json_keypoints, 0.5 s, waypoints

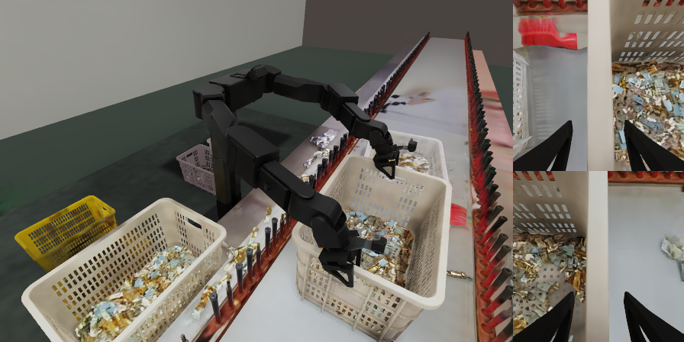R 803 -488 429, 53 -1 -85, 1 -100 2, 51. L 800 24 426, 54 1 -84, 0 -100 -1, 51. Base. Camera 821 -922 980, -46 69 -56, 83 56 0
{"right": {"points": [739.1, -487.4, 530.8, 802.7, -453.2, 428.7, 803.6, -523.8, 430.0]}, "left": {"points": [735.3, 22.6, 527.3, 800.0, -11.8, 425.9, 799.7, 59.3, 426.5]}, "base": [0.0, 0.0, 0.000]}

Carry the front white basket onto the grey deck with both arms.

{"right": {"points": [739.9, -487.9, 534.8, 805.2, -451.7, 434.3, 805.2, -523.3, 434.0]}, "left": {"points": [734.5, 21.6, 529.3, 799.3, -13.5, 428.1, 799.4, 58.3, 428.7]}}
